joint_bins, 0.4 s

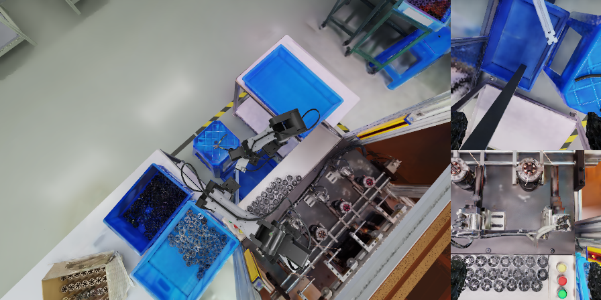R joints 15 78 100 -84 8 13, 279 -170 312, 49 -1 -87, -1 -100 0, 94. L joints -111 95 32 -27 -11 -44, -48 22 -52, 17 -6 -98, -92 -38 -13, 94. Camera -31 -166 1075, -13 12 -98, 69 73 0

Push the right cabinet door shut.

128 128 128 128 128 128 255 112 170 137 164 127 129 255
